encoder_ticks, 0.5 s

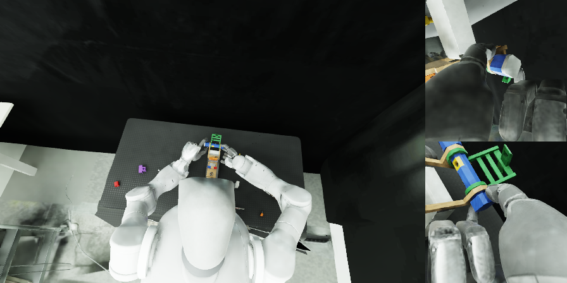R joints 74 -34 -12 74 44 -26 -4, 555 -46 116, 63 77 -5, 8 -1 100, 22, tips -41 -82 195, -39 -111 195, -21 -77 97, -3 -80 91, 17 -87 79. L joints 48 -16 18 43 -132 -59 -6, 560 54 112, 67 -54 -51, 64 7 77, 42, tips -46 76 197, -45 125 197, -20 80 100, 0 82 92, 19 85 84. Camera 52 -12 1242, 43 2 -90, 10 -99 2
2895,1660,1916,2891,2553,1755,2007,22,-41,-82,195,-39,-111,195,-21,-77,97,-3,-80,91,17,-87,79,2596,1868,2255,2539,548,1371,1985,42,-46,76,197,-45,125,197,-20,80,100,0,82,92,19,85,84

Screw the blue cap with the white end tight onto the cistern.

2897,1659,1915,2889,2553,1753,2004,0,-41,-81,195,-39,-112,195,-21,-77,97,-3,-80,91,17,-87,79,2622,1763,2264,2754,667,1685,1972,44,-46,76,197,-44,124,197,-20,80,100,0,82,92,19,85,84
